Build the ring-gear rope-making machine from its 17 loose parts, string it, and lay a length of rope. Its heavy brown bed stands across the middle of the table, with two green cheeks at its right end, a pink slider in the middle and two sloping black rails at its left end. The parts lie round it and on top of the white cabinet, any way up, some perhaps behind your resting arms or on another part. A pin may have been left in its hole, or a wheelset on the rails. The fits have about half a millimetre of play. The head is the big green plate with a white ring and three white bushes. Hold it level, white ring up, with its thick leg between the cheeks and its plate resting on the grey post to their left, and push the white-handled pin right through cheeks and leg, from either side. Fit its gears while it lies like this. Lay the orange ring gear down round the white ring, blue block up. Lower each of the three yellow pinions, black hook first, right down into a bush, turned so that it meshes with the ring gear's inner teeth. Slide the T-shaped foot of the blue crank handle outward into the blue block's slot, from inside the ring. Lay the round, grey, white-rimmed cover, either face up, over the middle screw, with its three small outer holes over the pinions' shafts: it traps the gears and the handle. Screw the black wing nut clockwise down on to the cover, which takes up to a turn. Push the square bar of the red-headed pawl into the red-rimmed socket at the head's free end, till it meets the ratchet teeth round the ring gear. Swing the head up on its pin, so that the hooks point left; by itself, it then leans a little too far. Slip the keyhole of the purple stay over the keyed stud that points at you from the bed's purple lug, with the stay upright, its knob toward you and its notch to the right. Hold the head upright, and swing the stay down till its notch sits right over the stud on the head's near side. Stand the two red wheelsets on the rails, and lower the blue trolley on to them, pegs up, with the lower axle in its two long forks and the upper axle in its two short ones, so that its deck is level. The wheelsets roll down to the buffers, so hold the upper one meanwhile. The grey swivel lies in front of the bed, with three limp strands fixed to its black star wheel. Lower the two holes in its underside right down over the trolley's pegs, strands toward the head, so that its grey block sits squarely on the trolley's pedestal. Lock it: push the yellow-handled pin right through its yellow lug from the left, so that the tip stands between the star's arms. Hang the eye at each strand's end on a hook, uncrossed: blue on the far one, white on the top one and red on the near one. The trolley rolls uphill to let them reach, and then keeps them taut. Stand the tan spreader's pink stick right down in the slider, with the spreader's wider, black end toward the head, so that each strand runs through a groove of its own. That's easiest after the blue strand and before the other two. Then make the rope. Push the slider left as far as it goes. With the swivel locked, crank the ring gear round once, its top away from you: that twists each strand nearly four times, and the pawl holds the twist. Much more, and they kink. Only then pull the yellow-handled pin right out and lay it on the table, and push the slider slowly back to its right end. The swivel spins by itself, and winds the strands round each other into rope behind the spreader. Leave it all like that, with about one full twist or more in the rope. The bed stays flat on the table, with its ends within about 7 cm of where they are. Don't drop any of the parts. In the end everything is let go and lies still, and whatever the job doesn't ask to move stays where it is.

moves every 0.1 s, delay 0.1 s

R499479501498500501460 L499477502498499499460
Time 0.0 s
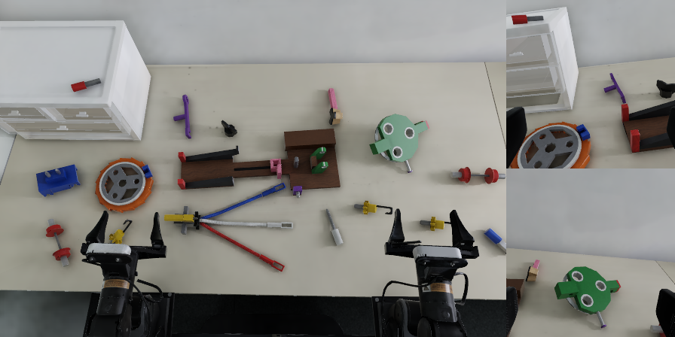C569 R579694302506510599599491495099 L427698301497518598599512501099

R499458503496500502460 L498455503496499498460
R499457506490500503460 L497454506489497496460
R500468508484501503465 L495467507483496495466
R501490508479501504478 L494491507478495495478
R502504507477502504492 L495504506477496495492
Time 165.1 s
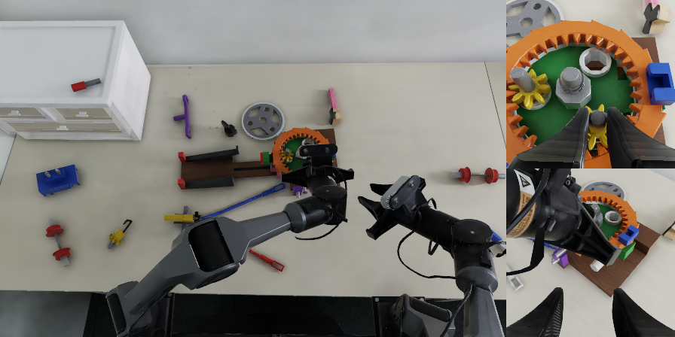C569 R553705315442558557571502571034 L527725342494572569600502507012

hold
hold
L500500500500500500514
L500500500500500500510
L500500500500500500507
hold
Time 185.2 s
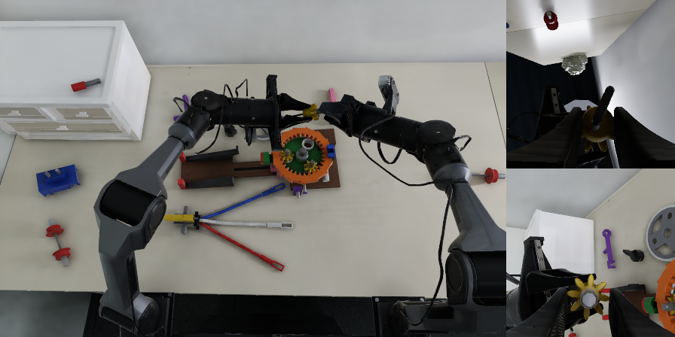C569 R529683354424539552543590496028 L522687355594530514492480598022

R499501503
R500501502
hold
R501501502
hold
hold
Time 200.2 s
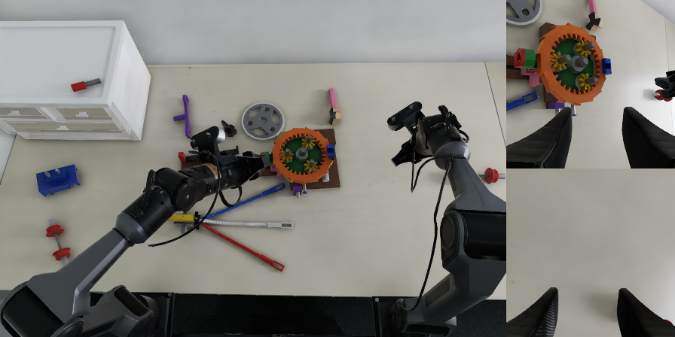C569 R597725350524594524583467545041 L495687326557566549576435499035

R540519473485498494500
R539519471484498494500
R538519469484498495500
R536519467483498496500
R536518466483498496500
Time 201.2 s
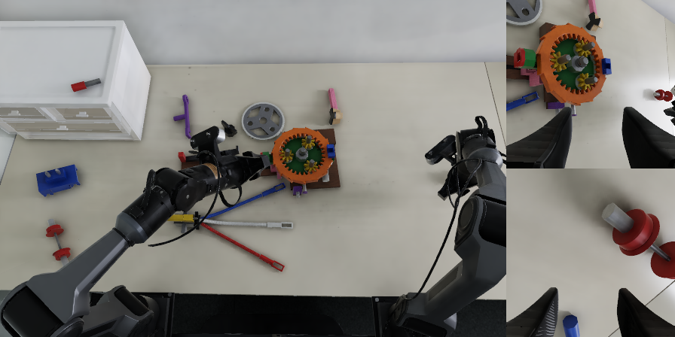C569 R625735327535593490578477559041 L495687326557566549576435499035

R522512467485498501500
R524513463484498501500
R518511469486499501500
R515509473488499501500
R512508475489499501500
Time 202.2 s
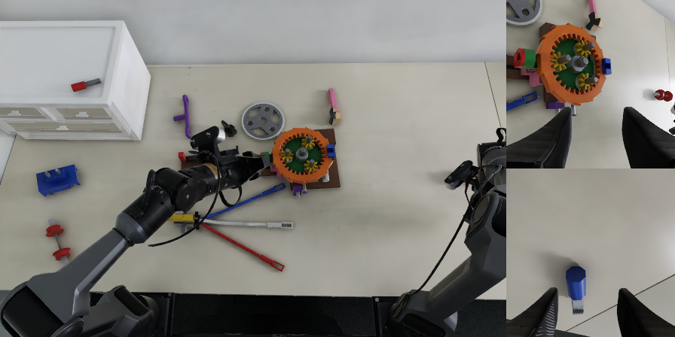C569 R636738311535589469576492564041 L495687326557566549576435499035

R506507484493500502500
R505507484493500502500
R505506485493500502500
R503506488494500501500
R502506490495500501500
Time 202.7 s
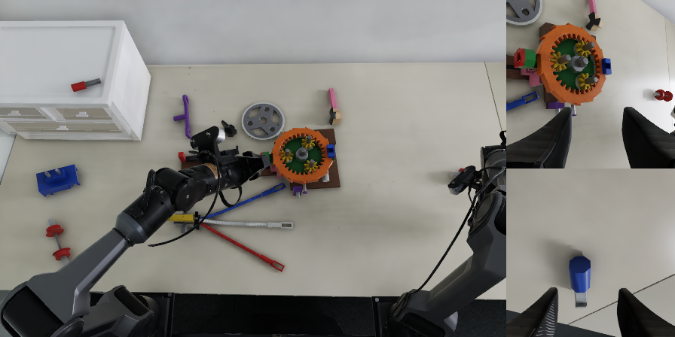C569 R638738308534587465576496565041 L495687326557566549576435499035

R501506492496499501500
R501506493496500501500
R501505493496500501500
R501505494496500501500
R501504495497500501500
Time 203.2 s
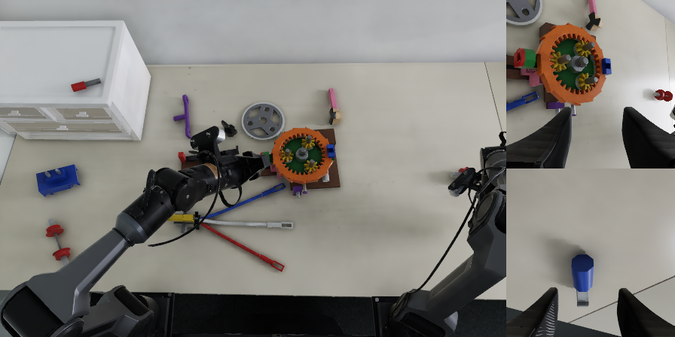C569 R638739307534587464576497565041 L495687326557566549576435499035

R500502497
hold
hold
hold
hold
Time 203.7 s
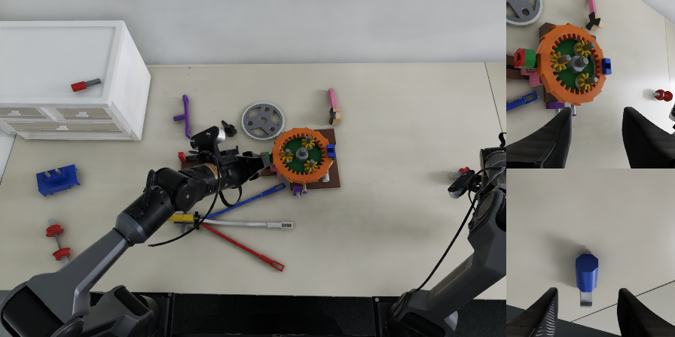C569 R638740306534586462576499565041 L495687326557566549576435499035

hold
R503508496
R505514493501500498500
R506517492
R504513497503500498500
R504511499503500499500
R504510500
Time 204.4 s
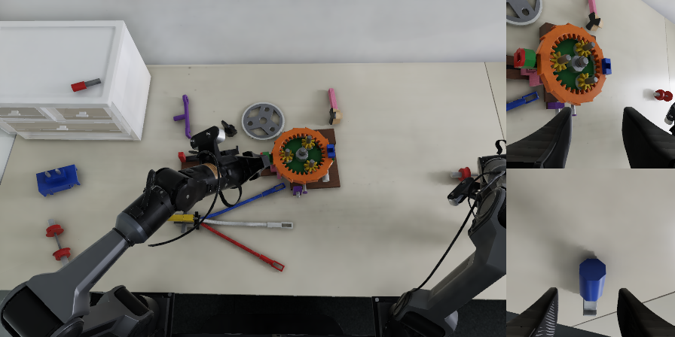C569 R640744302535585461576499565041 L495687326557566549576435499035

R504510499
R504510499
R503508500
R503508500
R503509499
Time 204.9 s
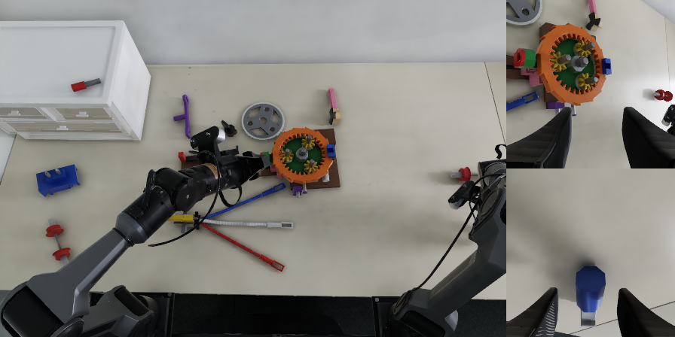C569 R641747301535585461575499566041 L495687326557566549576435499035

R502508500
R501505501
R500503502
R500502502
R500502502
R500502502
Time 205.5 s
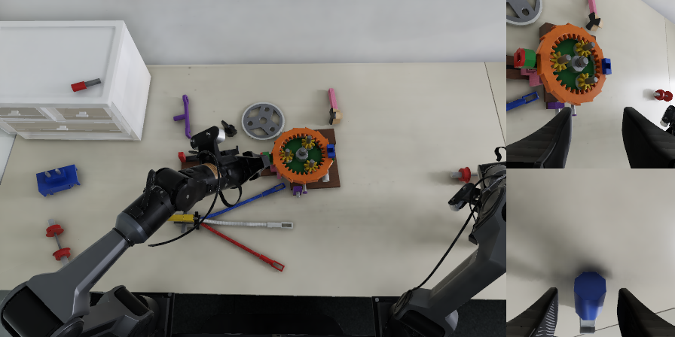C569 R642748301535585462575498566041 L495687326557566549576435499035

R500502502
hold
hold
hold
R500500500500500499460
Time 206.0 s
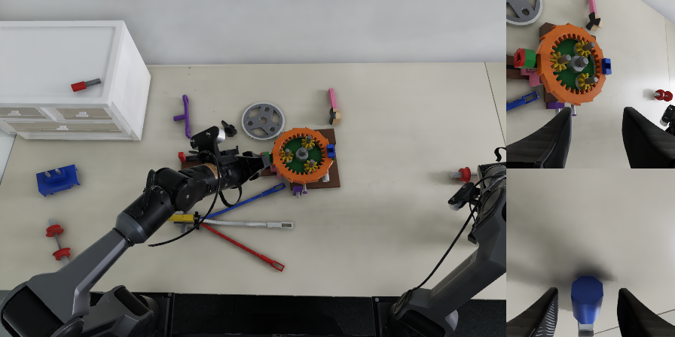C569 R642749301535586463576497565041 L495687326557566549576435499035

R500500499500500499460
R500500500500500500474
R499500500500500500481
R499500501500500500481
R499500500500500500481
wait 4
R499488500
R500476500
R490473511504498502490
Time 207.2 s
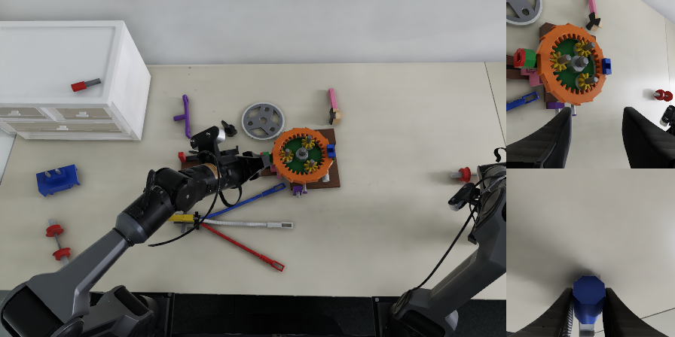C569 R642748301536586463576497565019 L495687326557566549576435499035

R481475523509496504490
R482482526510496504490
R479487531512495504490
R477491535514494504490
R475492538515494504490
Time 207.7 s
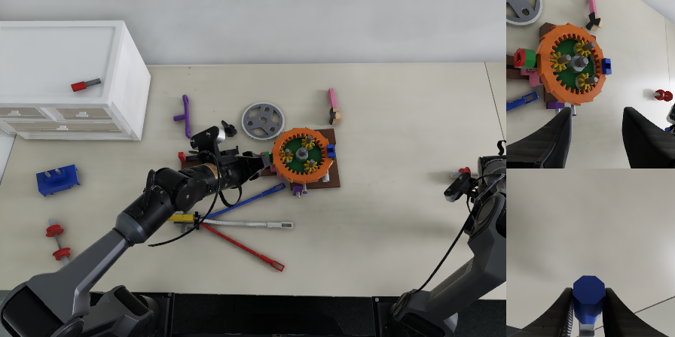C569 R635742307533590472573495568019 L495687326557566549576435499035

R472492539516493505490
R469492537516493506490
R470491536515493506490
R468489536515494506490
R467488536516494505490
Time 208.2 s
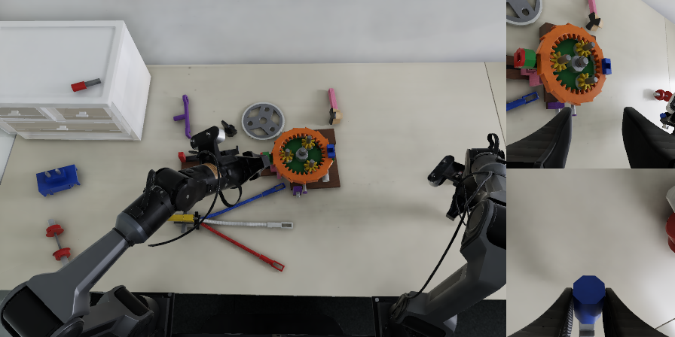C569 R624741321527596492568487572019 L495687326557566549576435499035

R466488536516494505490
R465487535516495506490
R465486534516496507490
R464486533517496507490
R475488524513497505490
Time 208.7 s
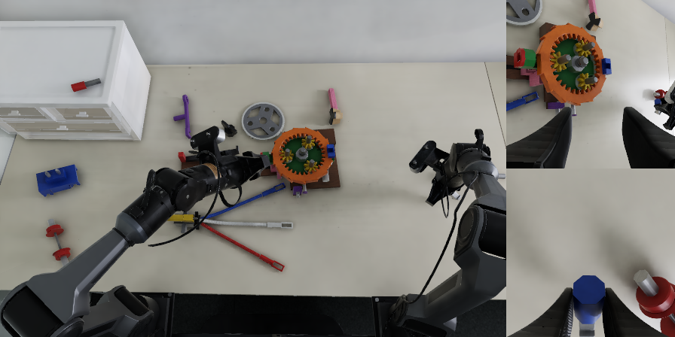C569 R611739333519597512565478573019 L495687326557566549576435499035

R474487523512498505490
R470485525513498506490
R464483529515498507490
R473486523512498505490
R473484522512499505490
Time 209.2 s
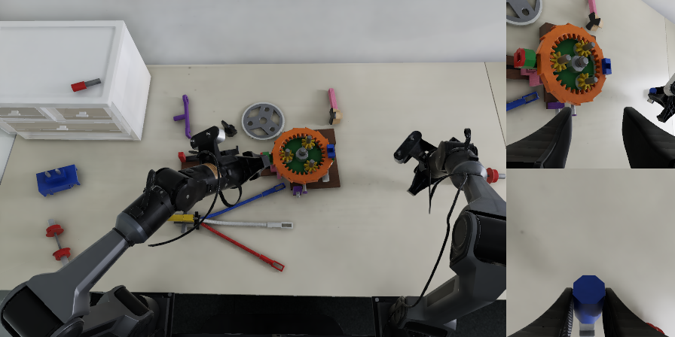C569 R599736341511596526564473572019 L495687326557566549576435499035

R469483523514499506490
R464480526516499508490
R473483521513499506490
R472481521512500507490
R468479521513501508490
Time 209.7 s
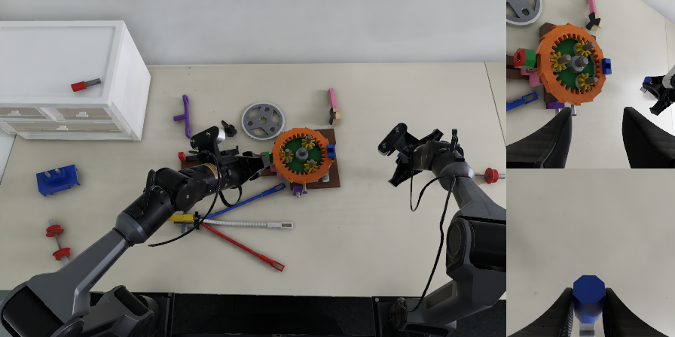C569 R587733348503592539566469568019 L495687326557566549576435499035

R463477523515501509490
R459474523516502510490
R459473522517502511490
R461473521516503511490
R462472519516504512490
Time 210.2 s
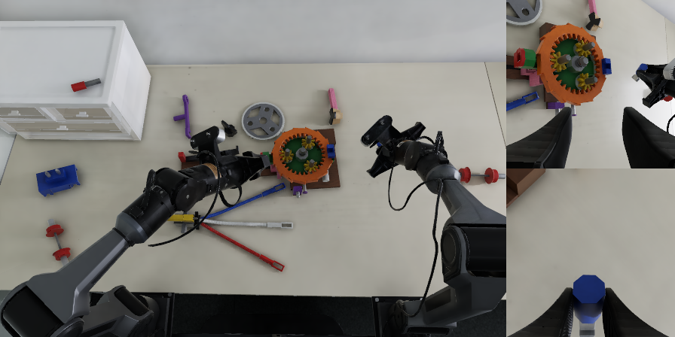C569 R572728355493585552571468562019 L495687326557566549576435499035

R461470517515505513490
R466471515514505511490
R465470513514507512490
R464469512515508514490
R471472509512508513490
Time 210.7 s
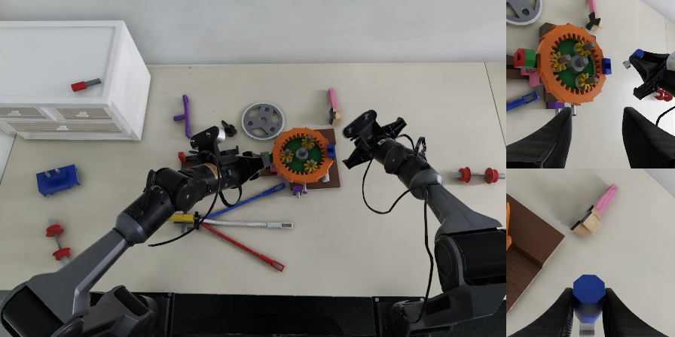C569 R557721359484574565579470553019 L495687326557566549576435499035

R472471507512510514490
R469469505513512516490
R469468501513515518490
R470468497512516518490
R477472492509518517490
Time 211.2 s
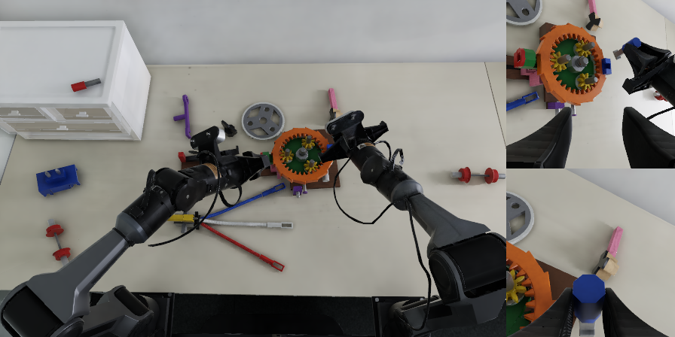C569 R543714360481561577591481537019 L495687326557566549576435499035

R482475488507519516490
R489482485505519514490
R494487484504518512490
R498491485503515509490
R500491491502510507490
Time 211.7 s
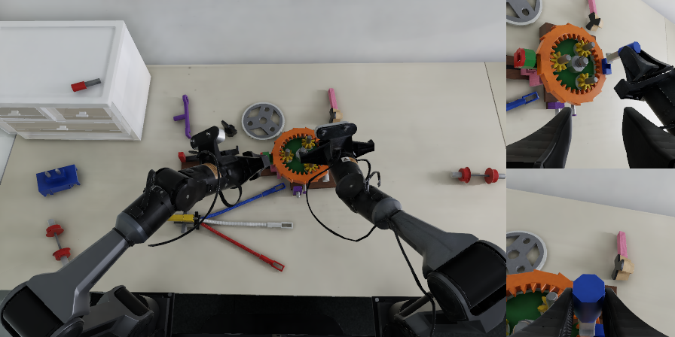C569 R535710353490554583599496514019 L495687326557566549576435499035

R501494496502506504490
R501496500503503503490
R501498501503503502490
R500500501503502501490
R499502502
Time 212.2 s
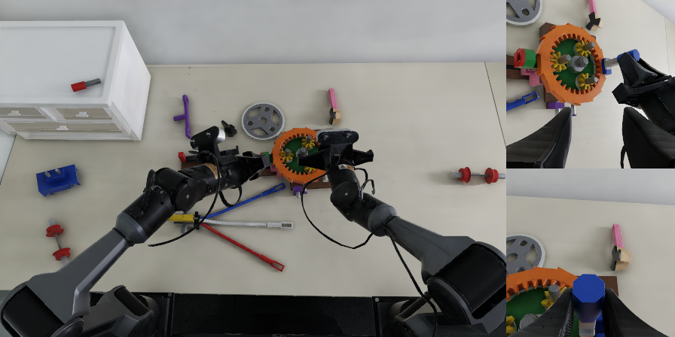C569 R536711351494553584600501506019 L495687326557566549576435499035

R499504502
R499502502
R499499502
R499496503
R499495503
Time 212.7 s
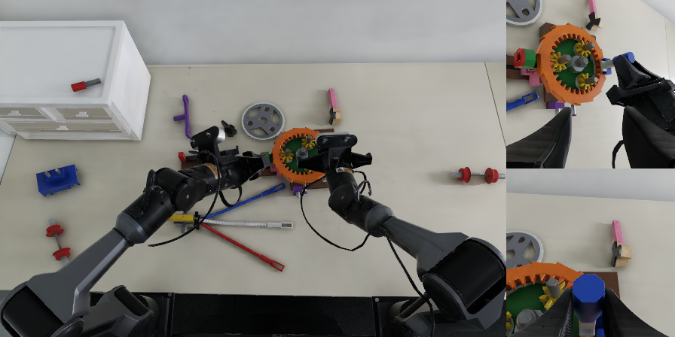C569 R536714351494553584600501506019 L495687326557566549576435499035

R499495503
R499495503
R499495503
R499496502
R499497502
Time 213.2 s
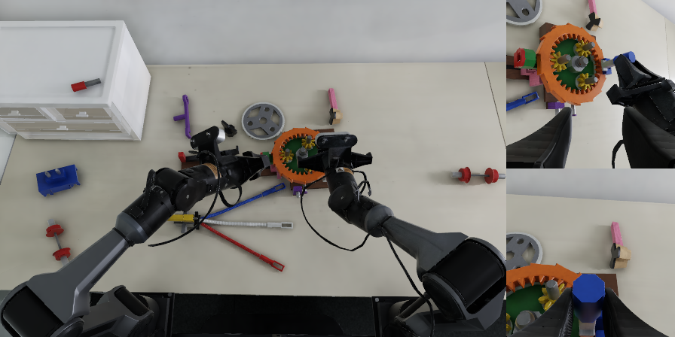C569 R536714351495552585600501506019 L495687326557566549576435499035

R498497502
R498497501
R499498501
hold
hold
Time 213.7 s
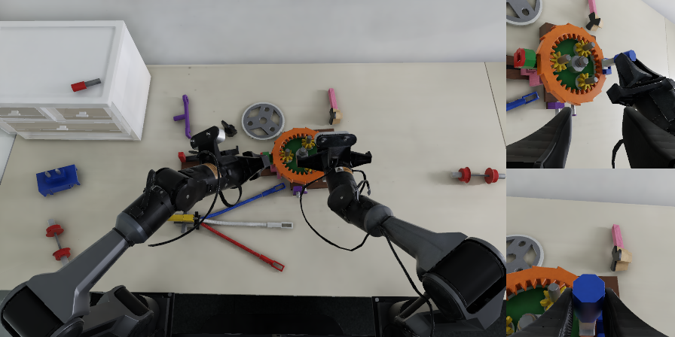C569 R535713351494552585600501506019 L495687326557566549576435499035

hold
R501503500
R501506500
R501509499
R501508499
R503510498499501500490
R505512497
R505511497
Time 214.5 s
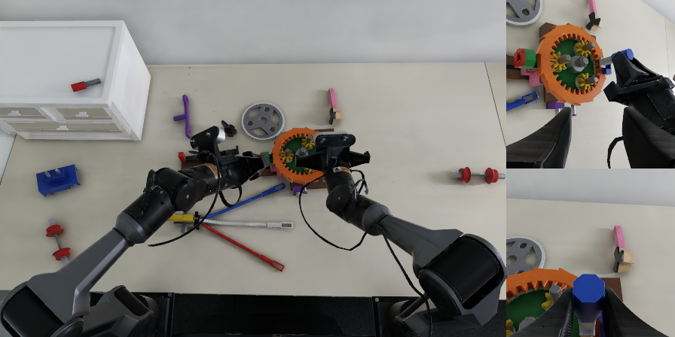C569 R535714352494551586600502506019 L495687326557566549576435499035

R504508497
R503506497
R503505497
R503505497
R503505497
R503505498
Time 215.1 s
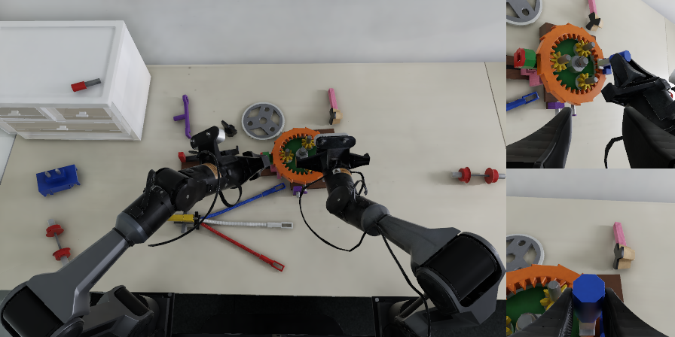C569 R535716352494551586600502505019 L495687326557566549576435499035

R502503499
hold
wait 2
R502500500
R504501500
R504502501
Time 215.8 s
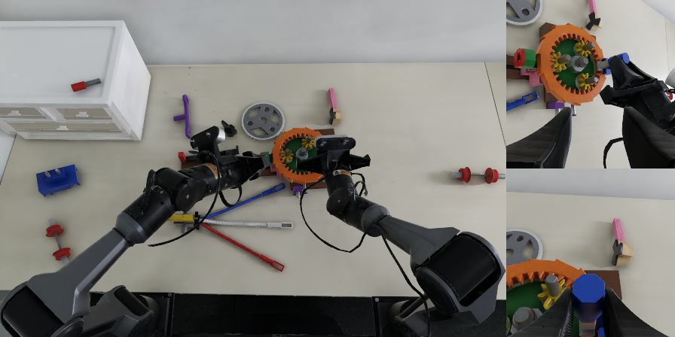C569 R536717351494552585600501506019 L495687326557566549576435499035

R503503500
R502502500
R502502500
R502502500
R501502500
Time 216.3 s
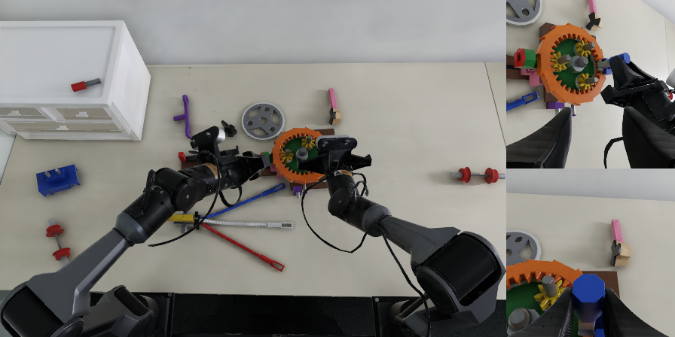C569 R536717351494551586600502506019 L495687326557566549576435499035

R501502500
R501502499
R501502499
R501502500
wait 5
R499501499500500500523
R499501499500500500523
R500501499500500500518
R499498500
R498496501
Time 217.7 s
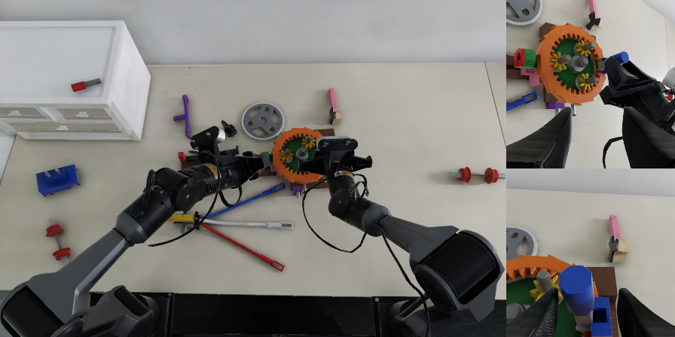C569 R537718351495552585600501505041 L495687326557566549576435499035

R498496501
R499496501
R499496501
R499497501
R499497501
R499497501
